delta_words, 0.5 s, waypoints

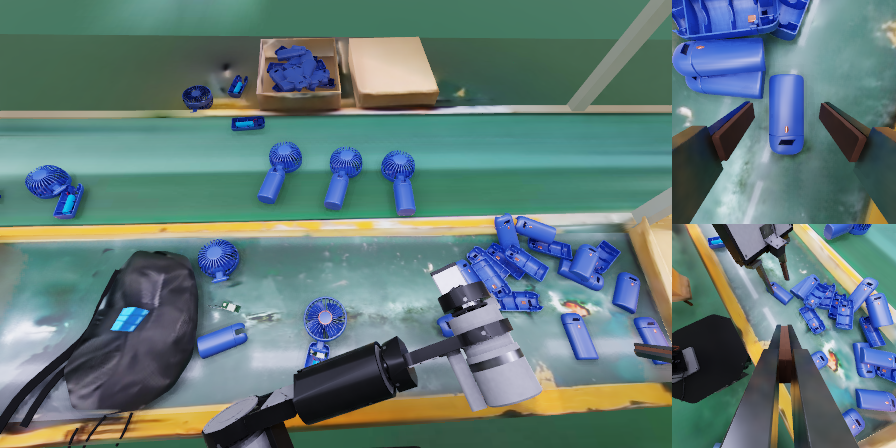R 457 464 62, -56 77 30, 47 0 88, 0. L 272 613 145, 40 91 14, 33 0 -94, 59. Camera 659, 2 87 50, 100 -2 0

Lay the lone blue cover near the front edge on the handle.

R right 0 tipaway 0 L down 26 tipaway 0 close 1
